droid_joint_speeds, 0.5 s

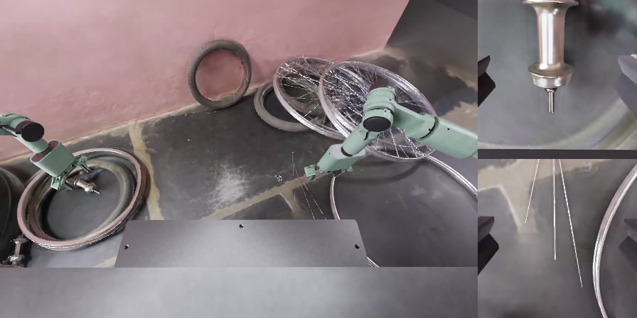R joints 147 -56 -140 -103 61 98 60, 501 -281 195, 16 3 -99, 15 -99 0, 75. L joints 37 31 5 -73 -93 44 -90, 557 647 82, 0 0 -100, 91 -41 1, 75. Torso joints 14. Base. Camera 108 1 878, 56 1 -83, 0 -100 -1

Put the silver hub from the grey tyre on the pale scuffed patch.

[0.00, 0.00, 0.00, 0.00, 0.00, 0.00, 0.00, 0.00, 0.09, 0.13, 0.00, 0.27, -0.13, -0.08, 0.24, 0.10, 0.000, 0.000, 0.000, 0.000]
